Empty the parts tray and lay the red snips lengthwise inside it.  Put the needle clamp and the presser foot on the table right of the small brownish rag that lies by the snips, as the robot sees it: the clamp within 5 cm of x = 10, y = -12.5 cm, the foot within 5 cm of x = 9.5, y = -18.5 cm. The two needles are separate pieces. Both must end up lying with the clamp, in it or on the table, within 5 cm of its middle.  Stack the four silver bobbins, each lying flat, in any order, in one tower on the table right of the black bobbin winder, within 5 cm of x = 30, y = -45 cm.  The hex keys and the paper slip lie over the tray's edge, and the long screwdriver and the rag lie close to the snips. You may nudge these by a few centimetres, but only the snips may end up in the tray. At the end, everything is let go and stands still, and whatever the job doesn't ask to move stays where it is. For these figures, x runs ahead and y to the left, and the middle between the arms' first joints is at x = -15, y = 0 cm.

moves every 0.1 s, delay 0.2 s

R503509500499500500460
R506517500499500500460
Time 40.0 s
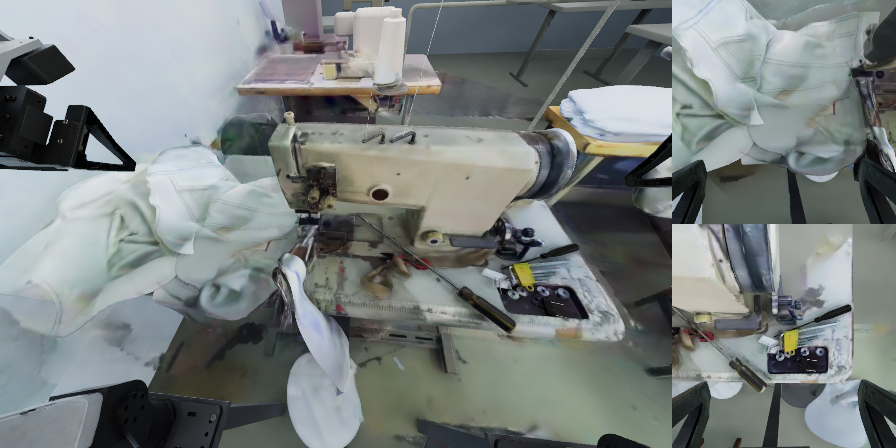C550 R594545299502589546600502491098 L418541311505588548600499491098

R510530499498500500460
R513535499498500500465
R511530500500499499475
R511530503501498499492
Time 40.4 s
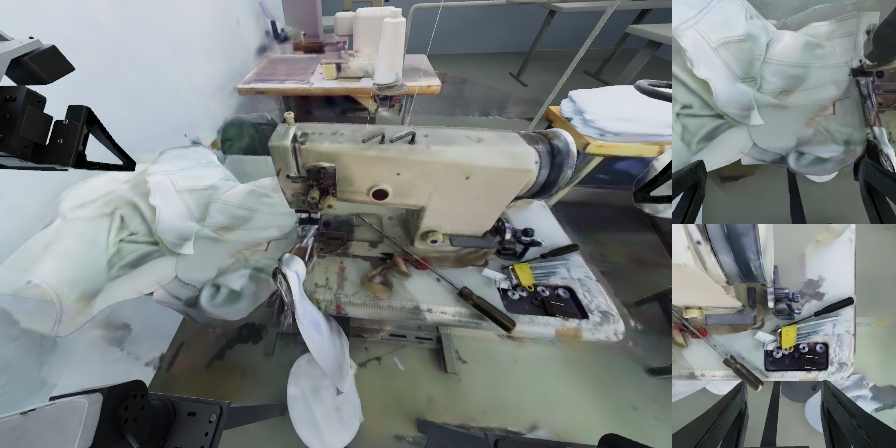C550 R597555298502591540599503489032 L418541311505588548600499491098

R511531504502498499500
R512533503501498500500
R513534504
R513535505501497500500
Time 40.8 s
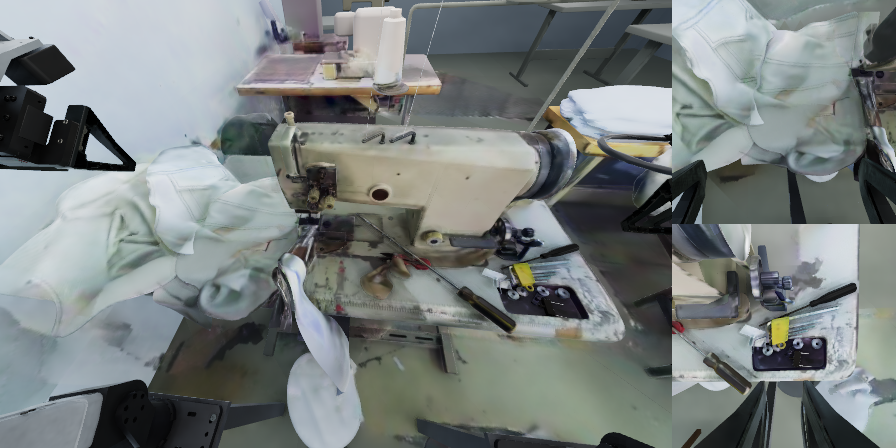C550 R601567297502593537599502488025 L418541311505588548600499491098

R513536505
R513537505500497500500
R513540506500498500500
R513540506499498500500
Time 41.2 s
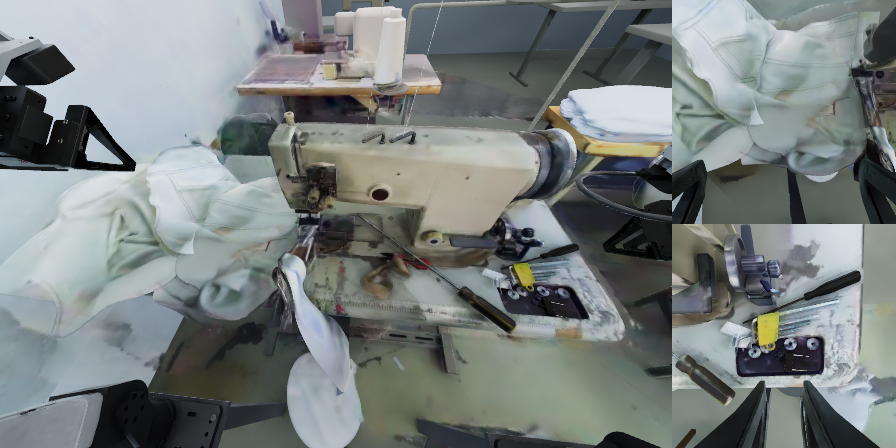C550 R605579296503594535599501489025 L418541311505588548600499491098

R513541505499498500500
R514540505499498500500
R514540504
R513537504499498500500
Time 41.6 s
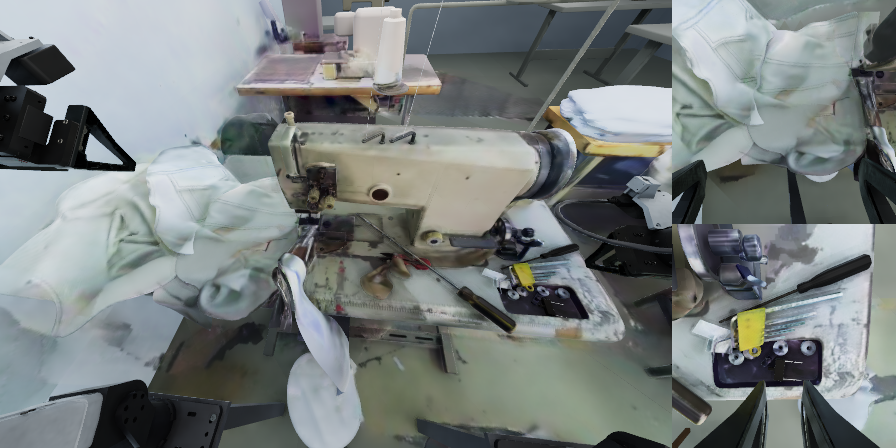C550 R609593296502595531599501489025 L418541311505588548600499491098

R511532503
R509526504
R507523502500498500500
R505519501
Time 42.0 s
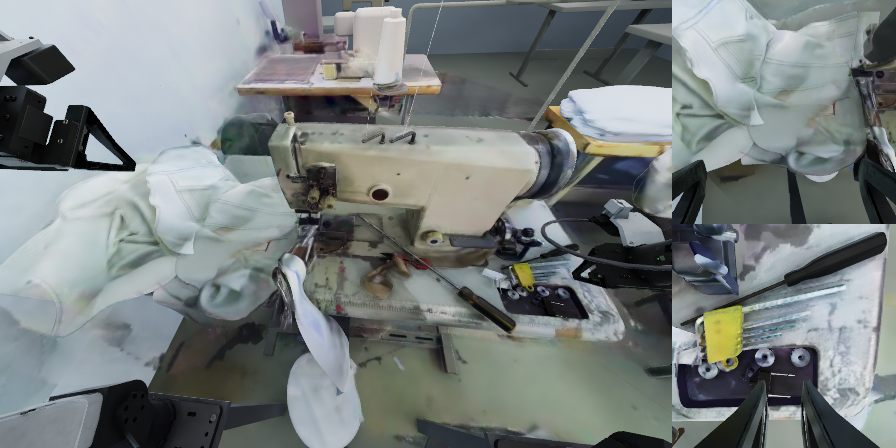C550 R613604297502596530599501489025 L418541311505588548600499491098

R502513501
R500512499
R499511498
R499514496
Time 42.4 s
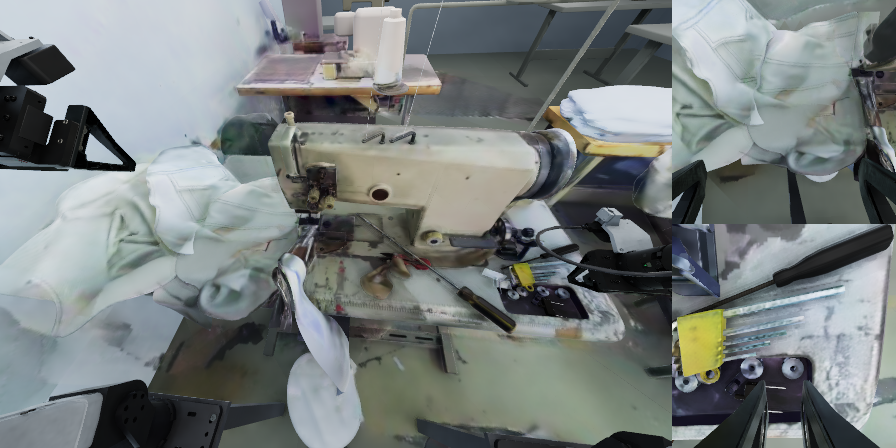C550 R615608298503595530599500490025 L418541311505588548600499491098

R499515495
R499514496
R498513496
R497510497
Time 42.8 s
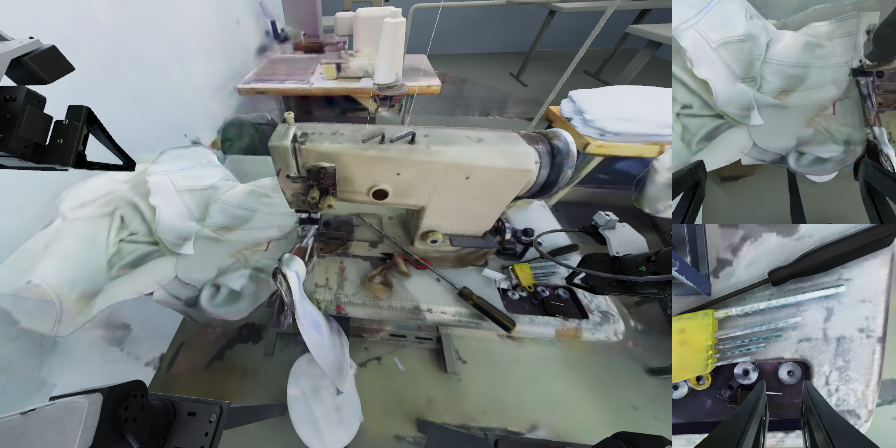C550 R616611297504595530599499490025 L418541311505588548600499491098

R497507497
R496506497
R496505497
R496505496499500503500
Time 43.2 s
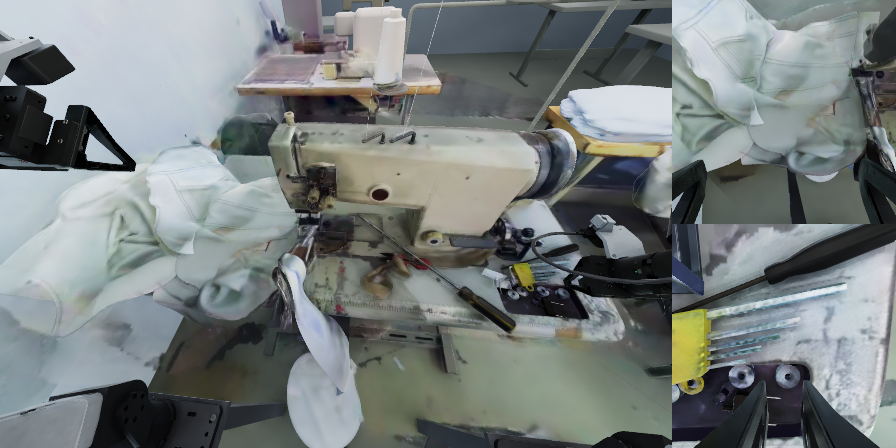C550 R616612297504595531600499490025 L418541311505588548600499491098

R495505496499500503500
R495505496499500503500
R496504498
R498502499
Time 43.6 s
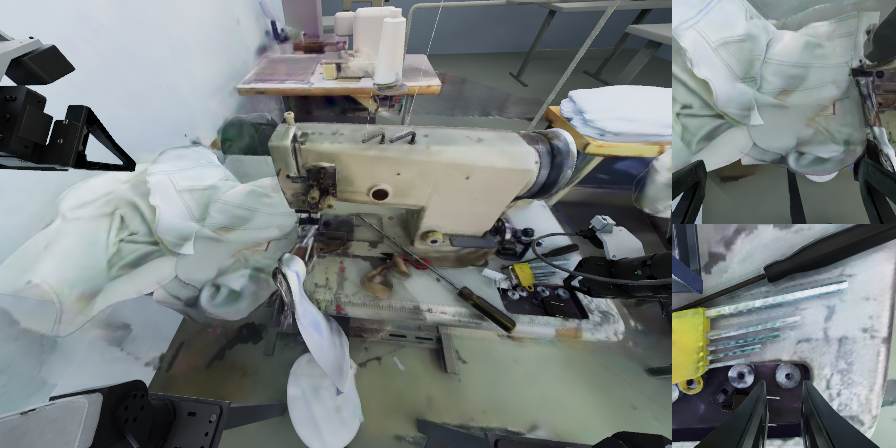C550 R616613297503595530600500490025 L418541311505588548600499491098

hold
hold
hold
hold
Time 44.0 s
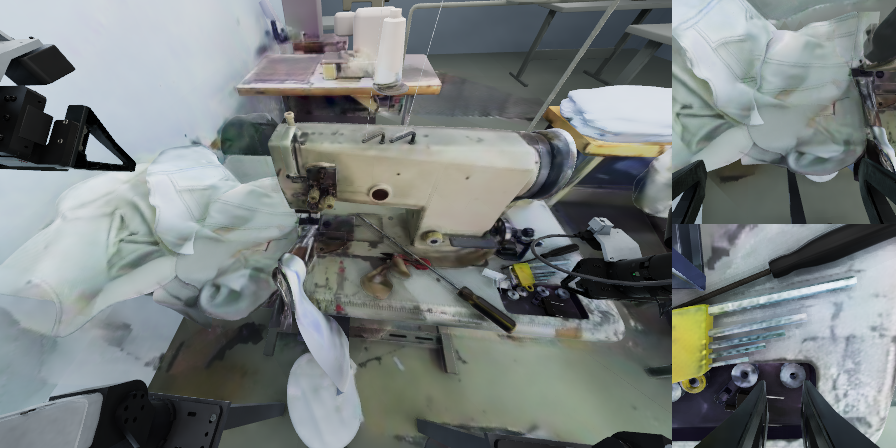C550 R616613297502595530600501490025 L418541311505588548600499491098

R500506499
R501511498
R502516498
R503515500
R504510503
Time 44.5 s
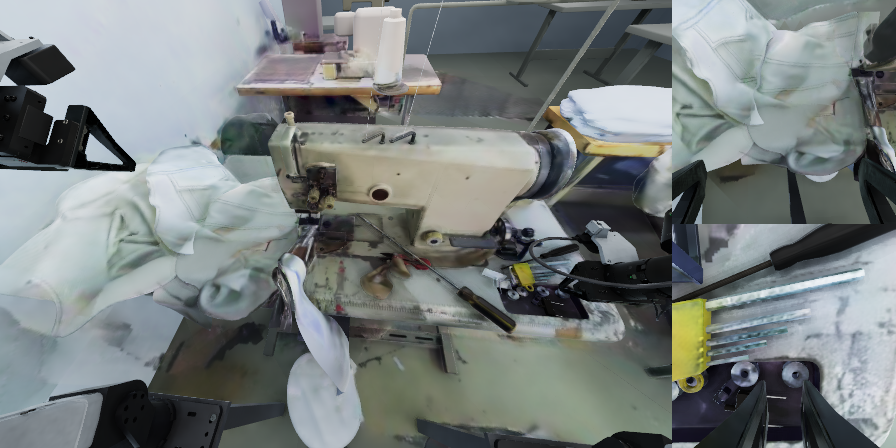C550 R615616295501596528599502490025 L418541311505588548600499491098

R506505505
R508504505
R507505504
R504506503
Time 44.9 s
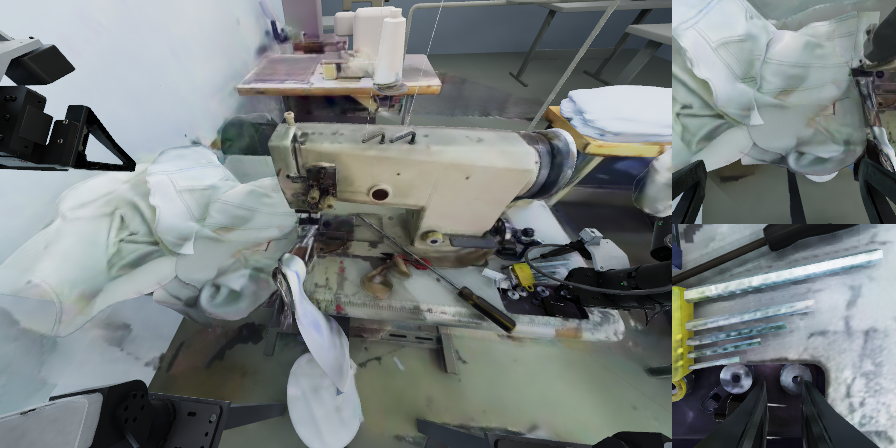C550 R616619295501596529599502490025 L418541311505588548600499491098

R501506503
R500507502
R499507501
R499506501
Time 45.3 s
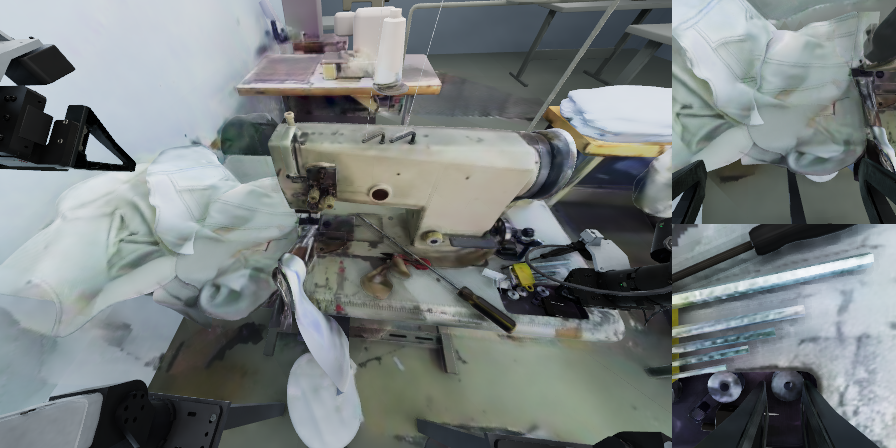C550 R617620295502595530599502490025 L418541311505588548600499491098

R499506501
R499506500
R500502501
R501500503
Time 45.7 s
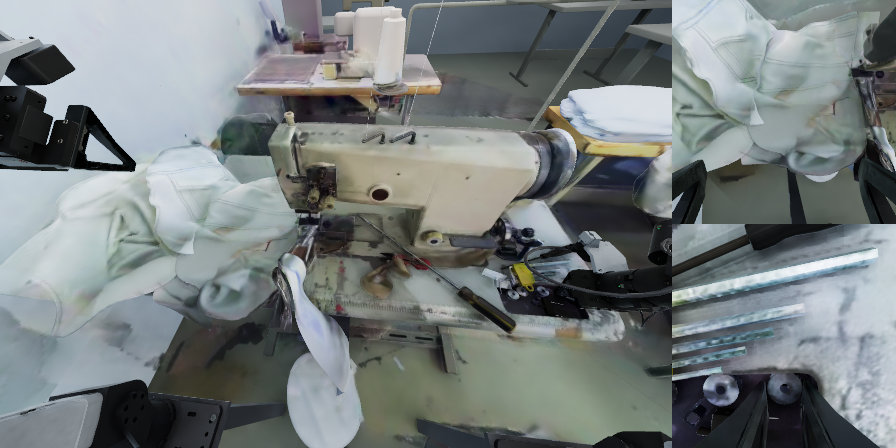C550 R617622295501596529599502489025 L418541311505588548600499491098

R501499503
hold
hold
hold
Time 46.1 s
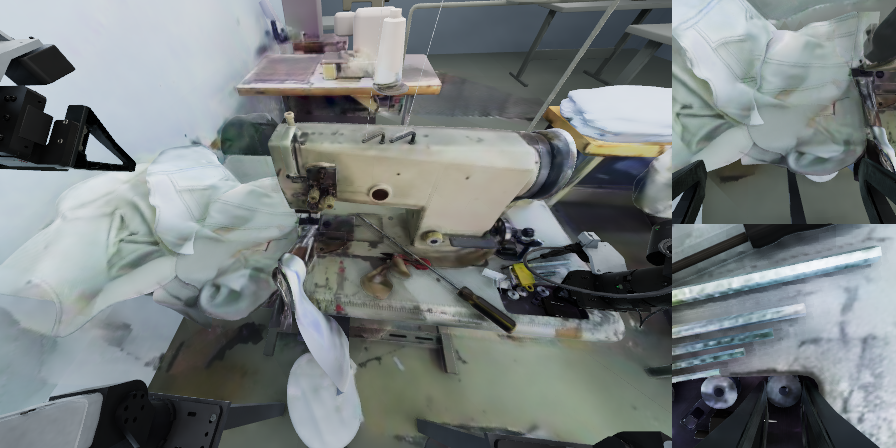C550 R617622295502595530599502489025 L418541311505588548600499491098

R500500501499499500495
R500500501499499500495
R500499501500500500492
R500499501500500500492
R500499501500500500495
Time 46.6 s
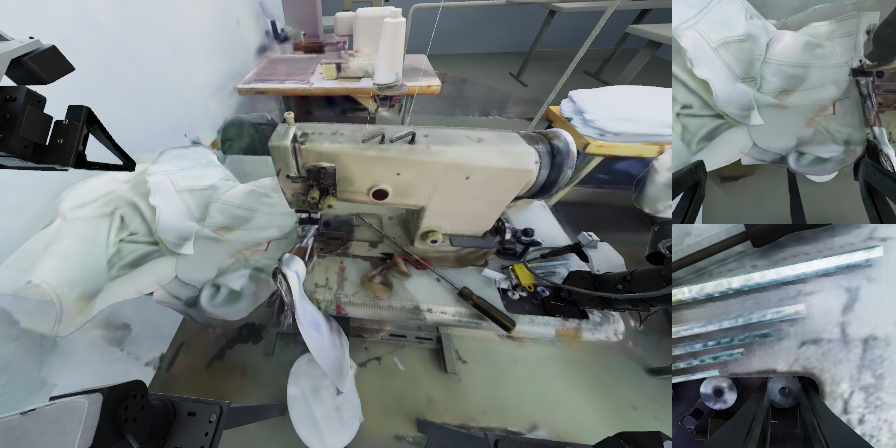C550 R617622295502596530599502490021 L418541311505588548600499491098

R500499501500500500495
R500499501500500500506
hold
hold
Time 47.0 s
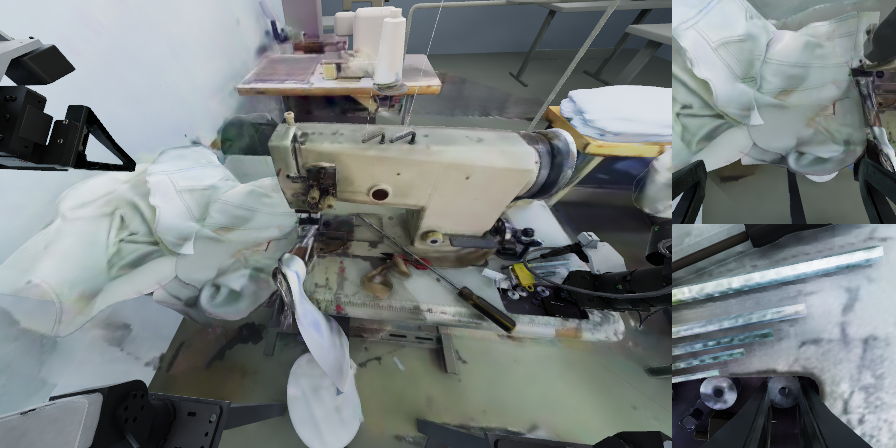C550 R617622295501596529599502490021 L418541311505588548600499491098

hold
R500492499
R500484499
R500475498
R501468499501501498500
R503464512502504498500
R505465524501507499500
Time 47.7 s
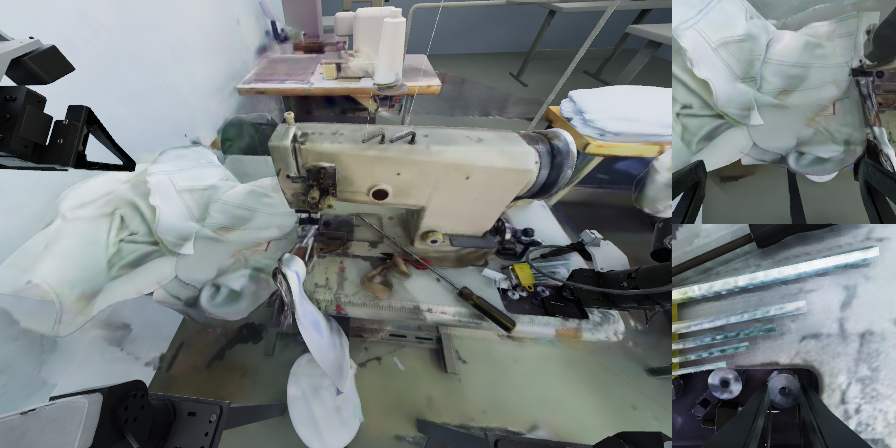C550 R617618295501596529599502490021 L418541311505588548600499491098

R508476534500508499500
R511489537498510500500
R512502534496511501500
R510505522496509501500
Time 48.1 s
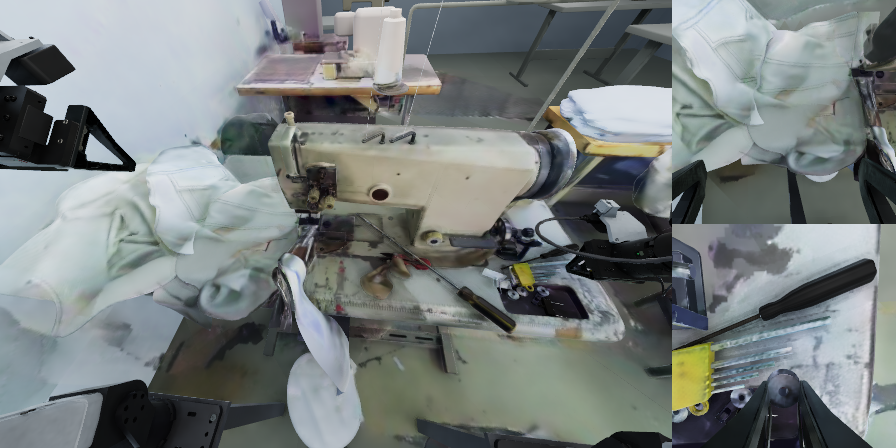C550 R619608307504595532599501487021 L418541311505588548600499491098

R514502523498509499500
R518500527499509499500
R522500535500510499500
R518501527500508499500
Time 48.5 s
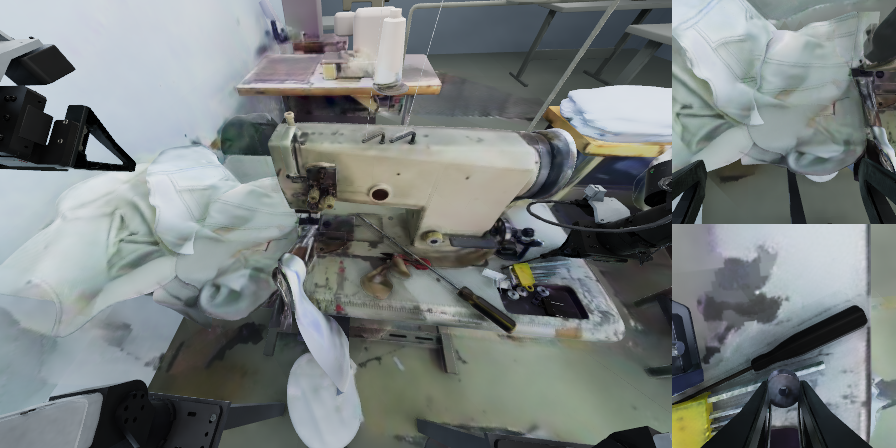C550 R623610316504596529598502479021 L418541311505588548600499491098

R512505525499508499500
R507508523498508499500
R506509526499507499500
R506509523499507498500
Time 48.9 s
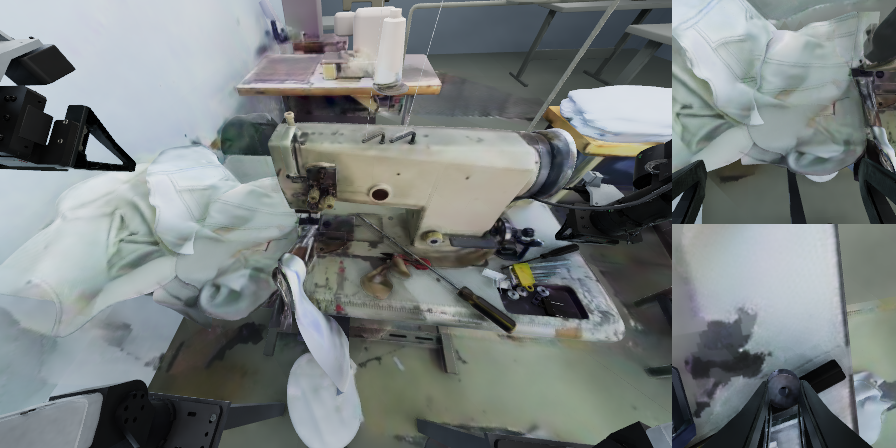C550 R627611327506595529596502473021 L418541311505588548600499491098

R506505513499506498500
R506505510499506498500
R505506508499505498500
R505507509500504499500
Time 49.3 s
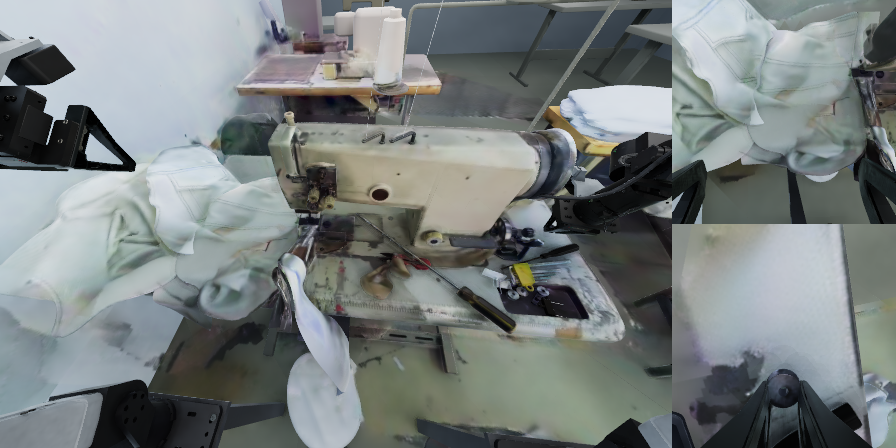C550 R628613333506596529595503470021 L418541311505588548600499491098

R504508508500504499500
R504505506500503498500
R504505506500503498500
R504505506501502497500
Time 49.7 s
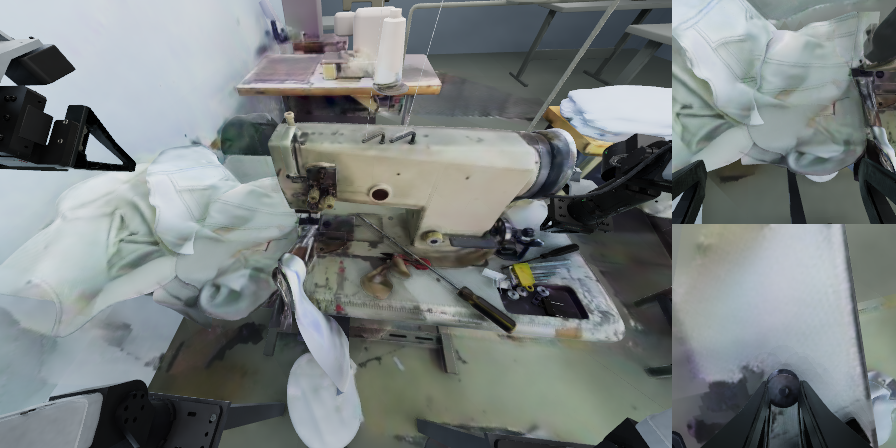C550 R628616335506596527595503468021 L418541311505588548600499491098

R505507505501502498500
R505506504501502498500
R505505503
R505503502
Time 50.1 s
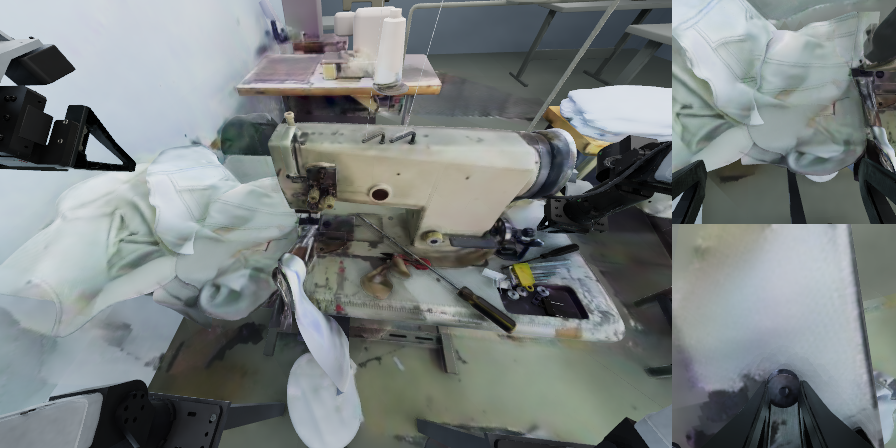C550 R628617336506596527594503467021 L418541311505588548600499491098

R505502502501502497500
R505502502501502497500
R504502501
R502503499
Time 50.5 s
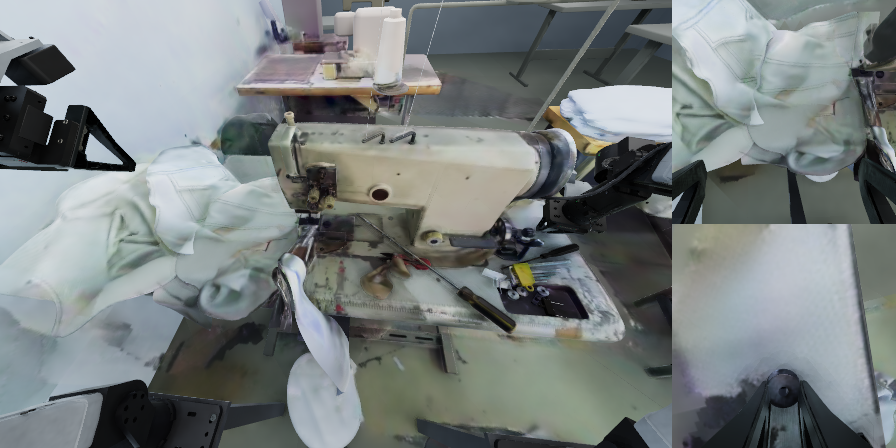C550 R628618337508596528594502467021 L418541311505588548600499491098

R500503498
R499504497
R498504497
R498503497
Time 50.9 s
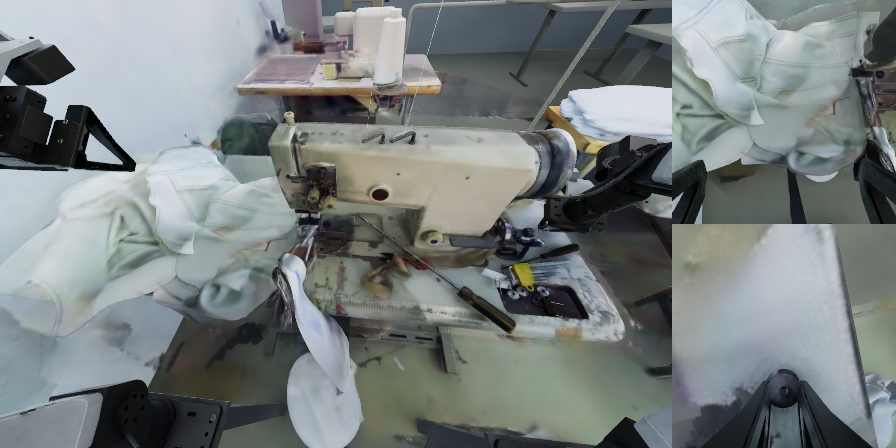C550 R629618337510595529594501466021 L418541311505588548600499491098

R498501498
hold
hold
hold
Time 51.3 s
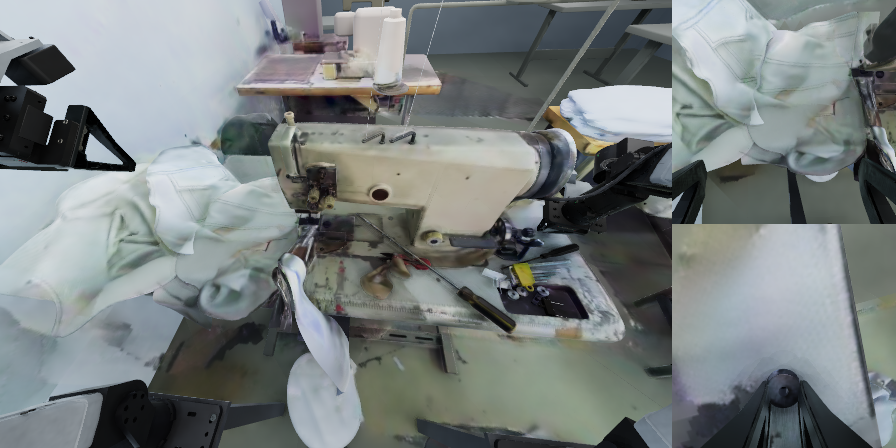C550 R629618336509596528594501466021 L418541311505588548600499491098

hold
R500499500500499501514
R500499500500499501514
R500499500500499500509
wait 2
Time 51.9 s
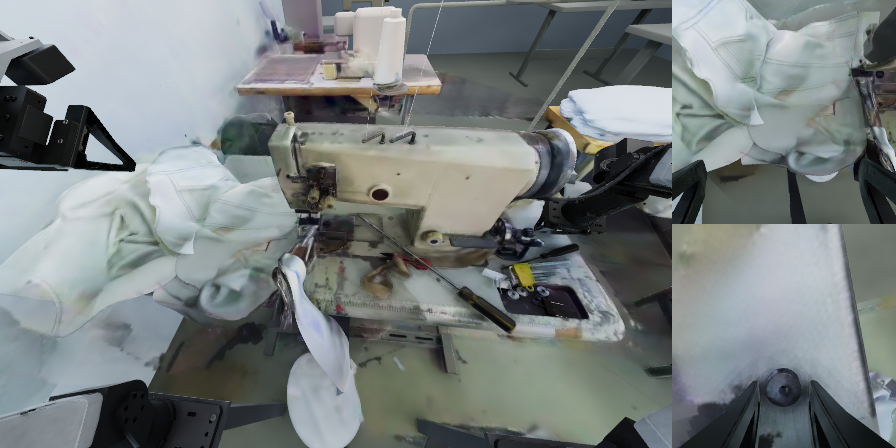C550 R629618336509596528594501466034 L418541311505588548600499491098

hold
R501492500
R501485500
R501478501
R502470504
R503461505503500499500
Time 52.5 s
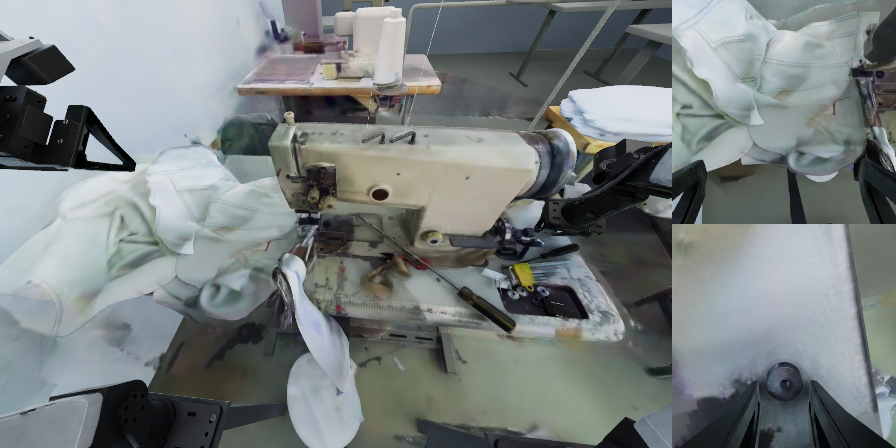C550 R628618335508596525594501466034 L418541311505588548600499491098

R502454503504500498500
R497458489506501497500
R492463475507501497500
R488472466507501497500
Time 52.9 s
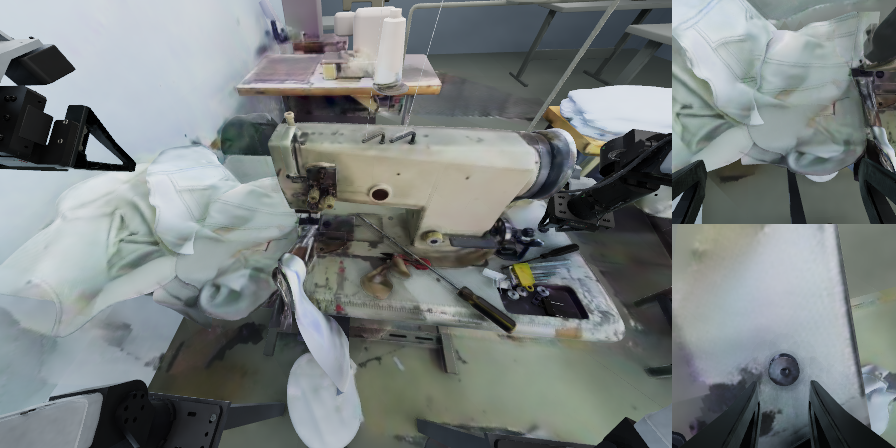C550 R628612335508596525594501466034 L418541311505588548600499491098

R489480464507501497500
R490485467509500497500
R491486467509500496500
R497485480509501496500
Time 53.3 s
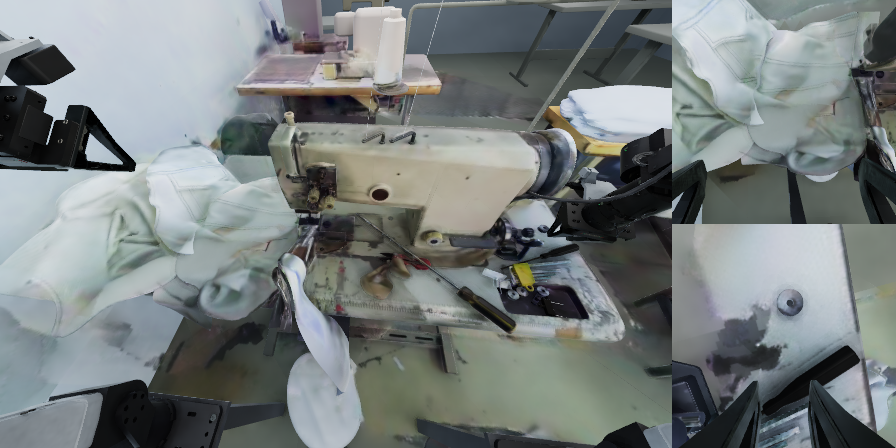C550 R621608321509596526594501466034 L418541311505588548600499491098

R495486483510501496500
R492489480510500496500
R487493469509501497500
R492491479509501497500
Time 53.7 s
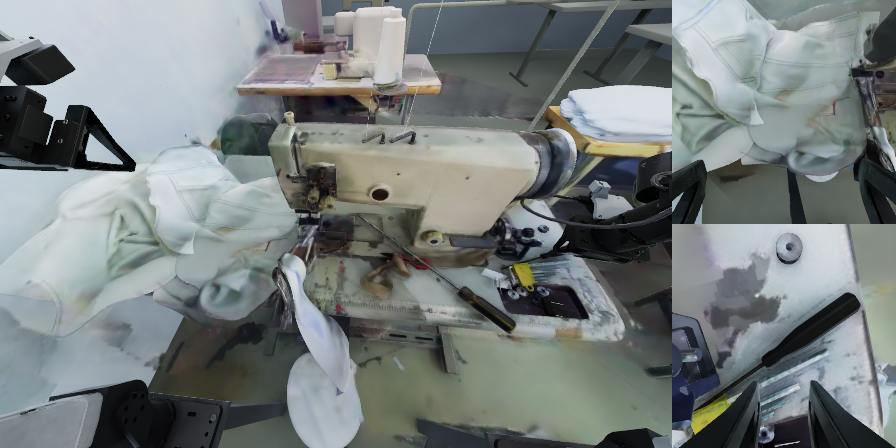C550 R617608311511595530594500466034 L418541311505588548600499491098

R493493486509501497500
R493496489509500497500
R489500486508500498500
R490498488508500498500
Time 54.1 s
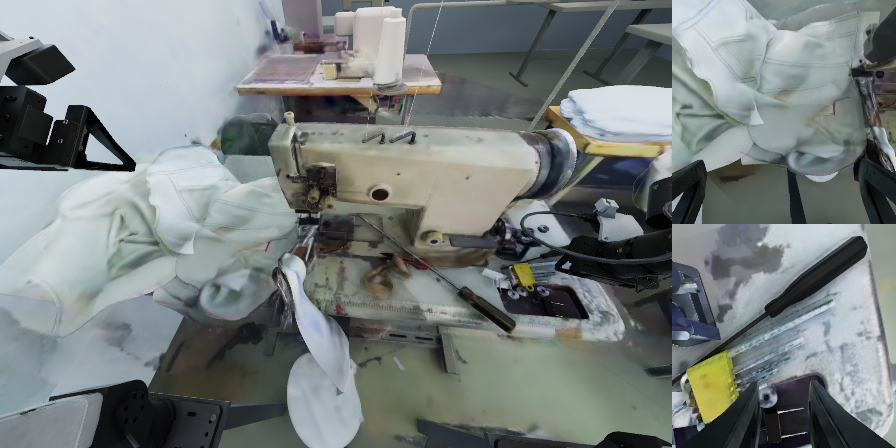C550 R613608301512593533594500466034 L418541311505588548600499491098

R493496494508501498500
R498494500507501498500
R499497504507501499500
R499499506506501499500
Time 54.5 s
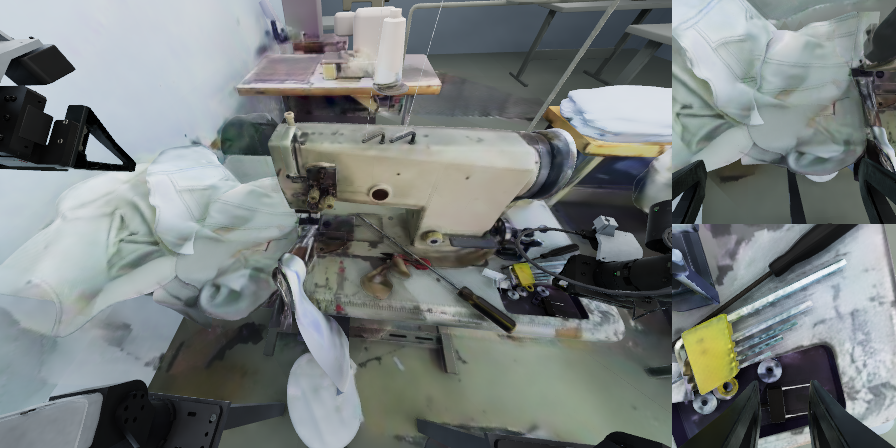C550 R610610295513593535594500466034 L418541311505588548600499491098

R498502505505501499500
R498502506505501499500
R498502507505501499500
R499503506505501499500
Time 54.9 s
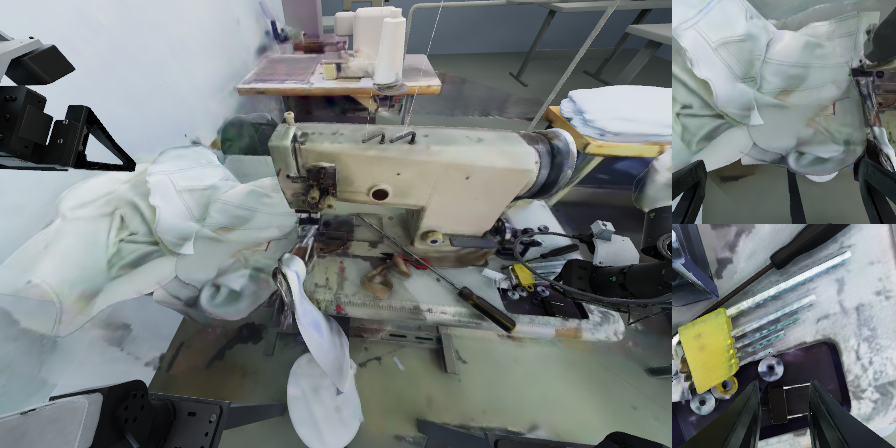C550 R609612295514592536594500466034 L418541311505588548600499491098

R499502505504501499500
R500501505503501500500
R501499505503501500500
R501498505503501500500
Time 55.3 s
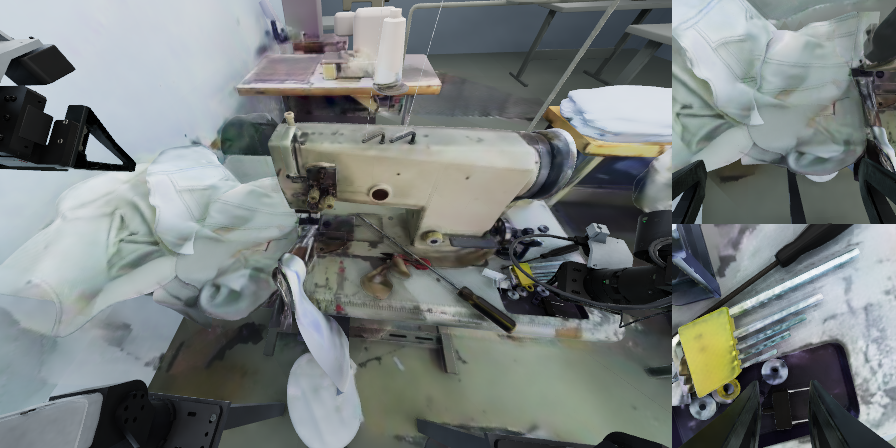C550 R609614296514592538594500466034 L418541311505588548600499491098

R501497505503501500500
R501497505503501500500
R500498504503501500500
R500498503
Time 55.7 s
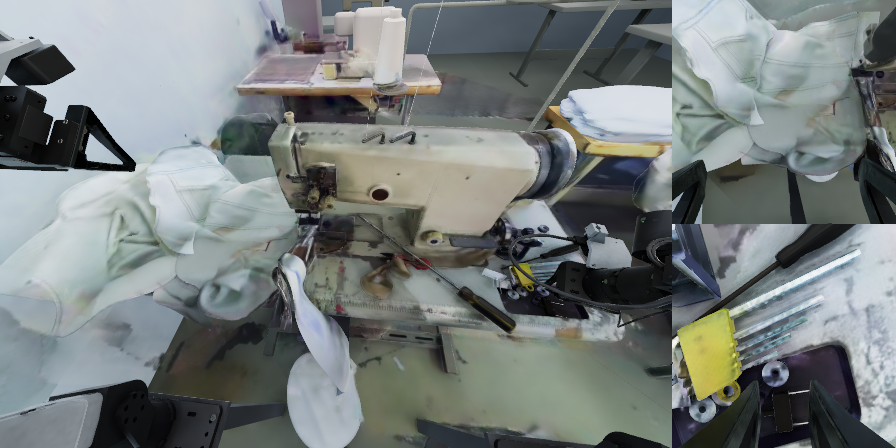C550 R609614296514591538594500465034 L418541311505588548600499491098

hold
hold
hold
hold
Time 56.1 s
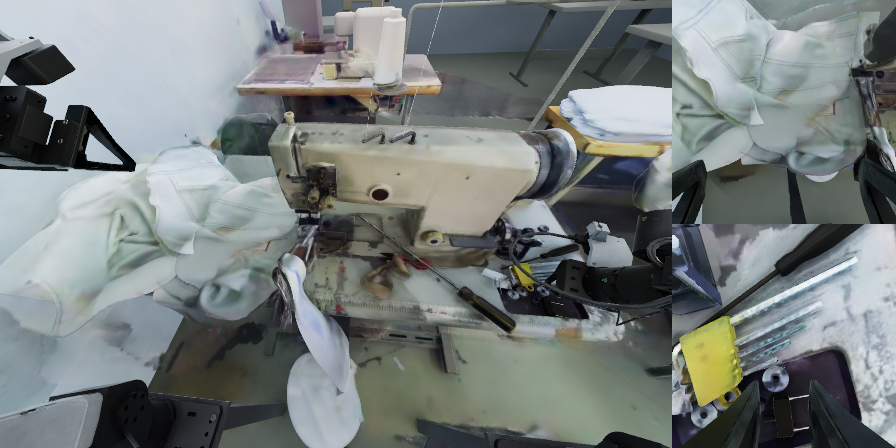C550 R609613297514591540594501465034 L418541311505588548600499491098

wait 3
R501504500
R501510500
R501515500
R501517500
R502514501
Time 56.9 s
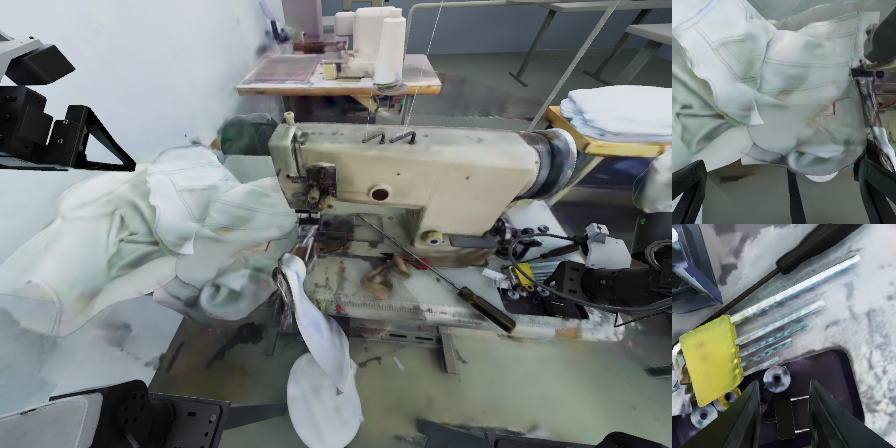C550 R609615297514590540594501465034 L418541311505588548600499491098

R500510502
R499508504
R499509502
R500511501
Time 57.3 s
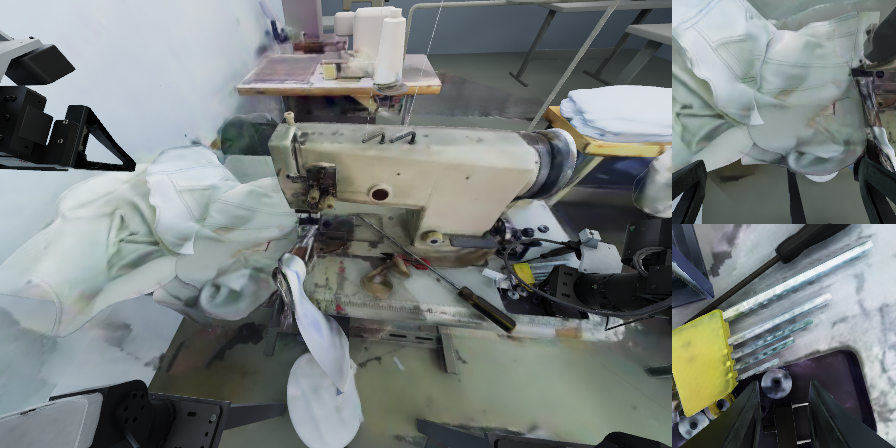C550 R608618297514590541594501465034 L418541311505588548600499491098

R501512500
R502511499
R502509499
R501508499
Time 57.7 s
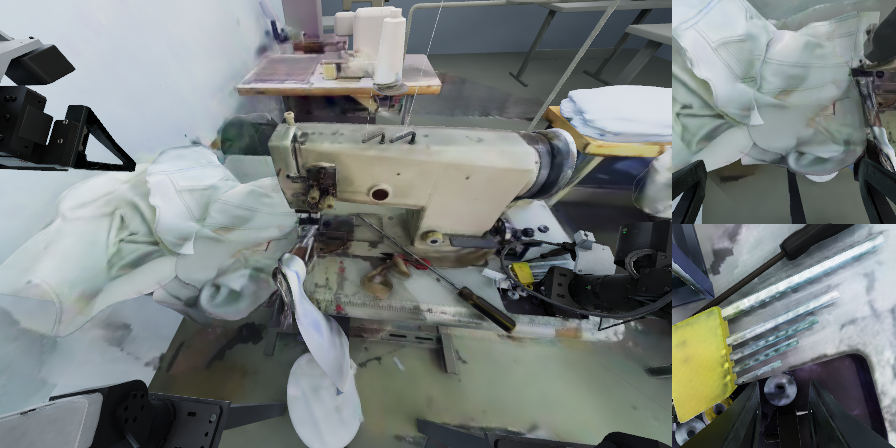C550 R608620297514590541594501465034 L418541311505588548600499491098

R501508499
R502508499
R502508499
R501508499
R501508499
R502508499
R502508499
R502508499
R501508499
R501508499
R502508499
R500503499499500500495
R498498498499500500495
R498498497
R498499497
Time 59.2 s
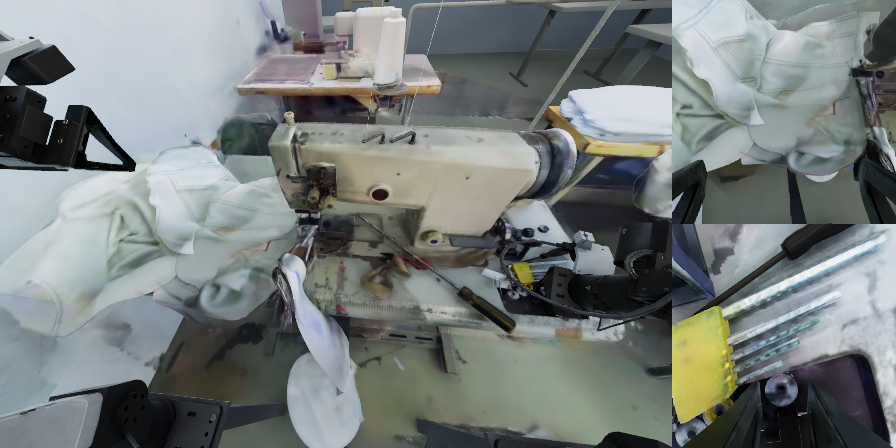C550 R608620297514590541594502465030 L418541311505588548600499491098

R499503496
R500506496
R501508498
R502508500
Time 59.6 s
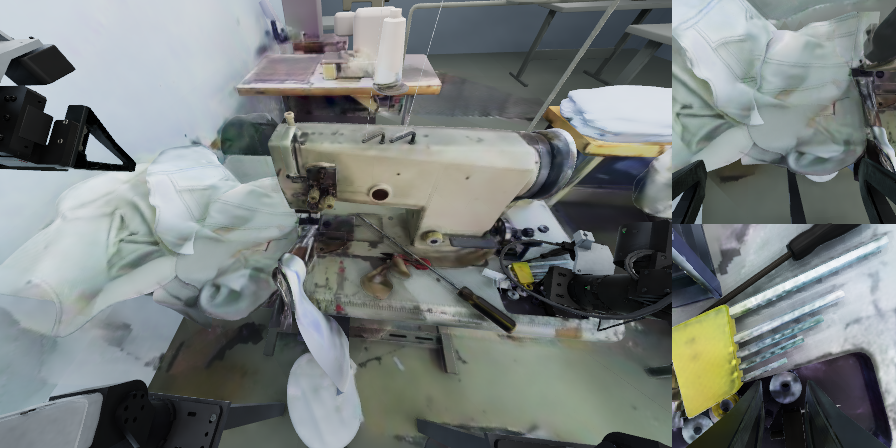C550 R607620297513590541594502466030 L418541311505588548600499491098

R502508501
R501507499
R502506499
R502504500
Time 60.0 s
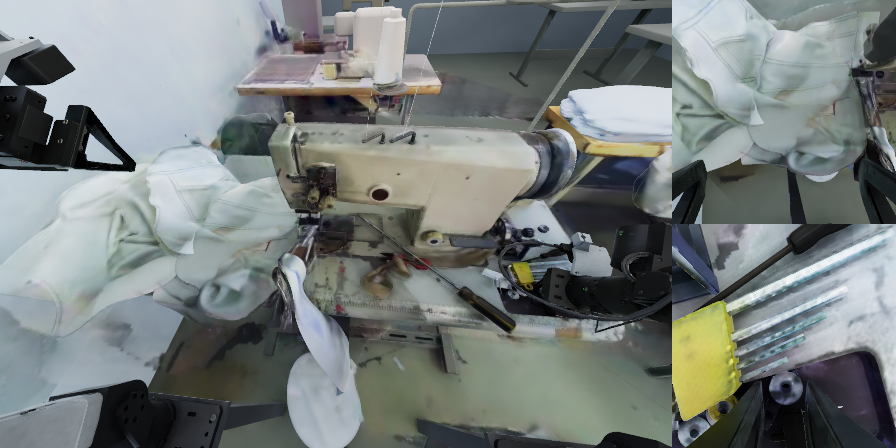C550 R607620297513590541594502466030 L418541311505588548600499491098

R502504500
R502505500
R502503500
R502501500
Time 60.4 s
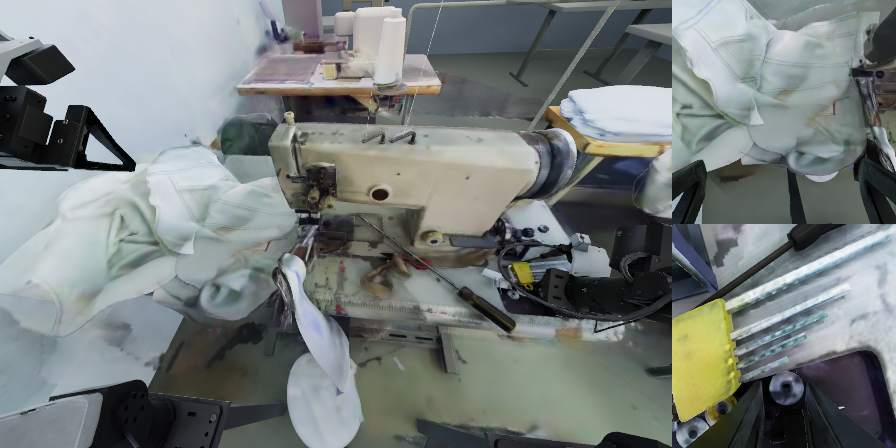C550 R607621297513590541594502466030 L418541311505588548600499491098

hold
hold
R501500500500500499495
R501500500500500499495
R500500500500500500492
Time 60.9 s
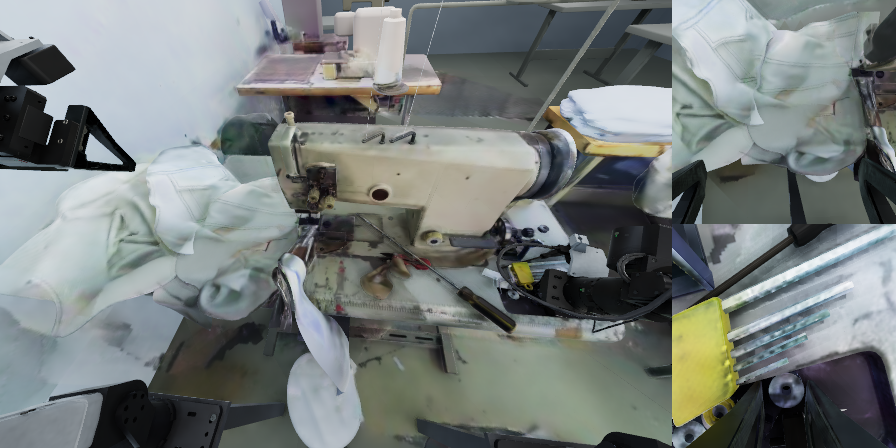C550 R607622297513590541594502465027 L418541311505588548600499491098

R500500500500500500492
R499500500500500500492
R499500500500500500492
R499500500500500500495
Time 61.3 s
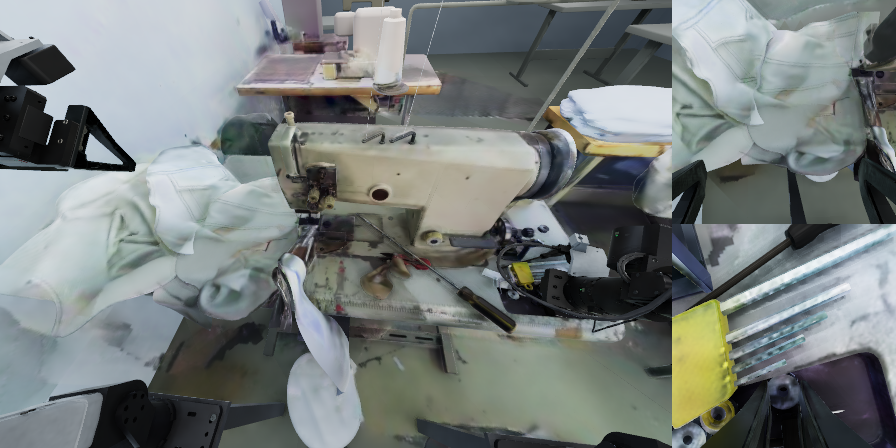C550 R607622297514590541594501465021 L418541311505588548600499491098

R499500500500500500495
R499500500500500500506
hold
hold
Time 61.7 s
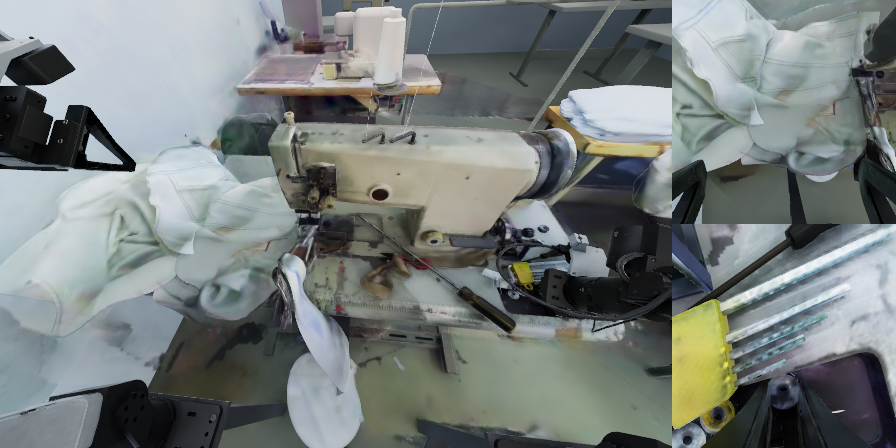C550 R607622297514590540594501465021 L418541311505588548600499491098

hold
R500493499
R500486497
R500477497
R501470498
R509465508
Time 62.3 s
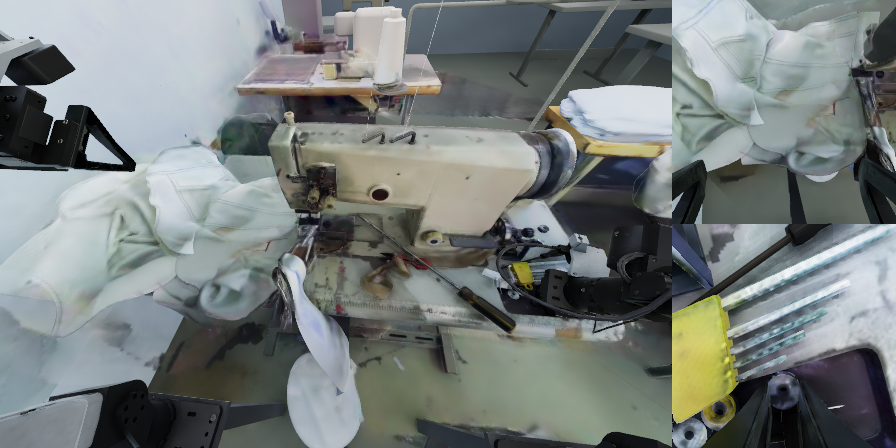C550 R607620296514591540594501465021 L418541311505588548600499491098

R517464516500501500500
R524474524
R528487528498501501500
R529499527496501502500
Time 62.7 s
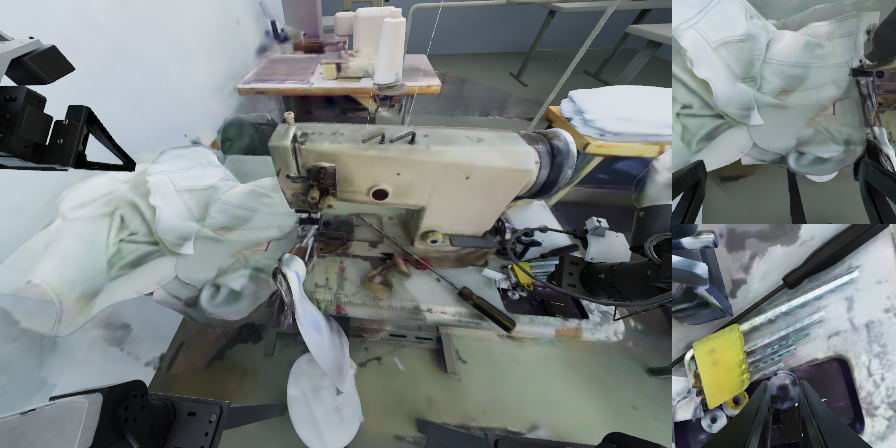C550 R611609302516589543593500464021 L418541311505588548600499491098

R520501518497500502500
R520497523
R521495528
R526496536
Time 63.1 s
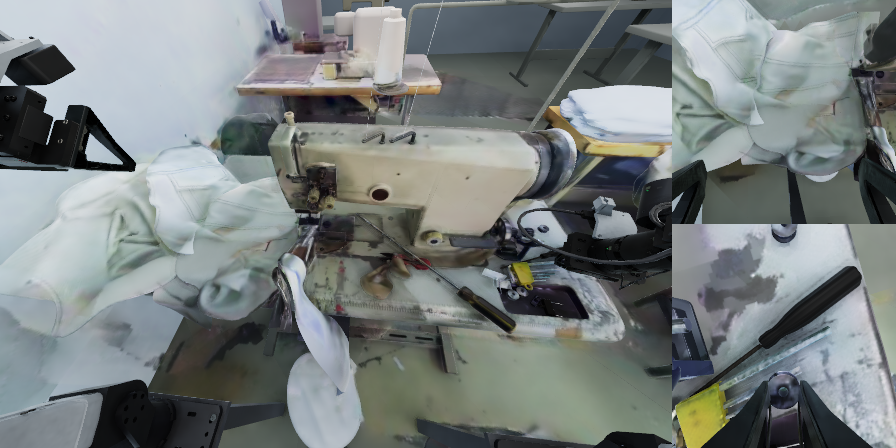C550 R618610309516591539593500463021 L418541311505588548600499491098

R521496527
R516498524500500500500
R512500522
R513501526
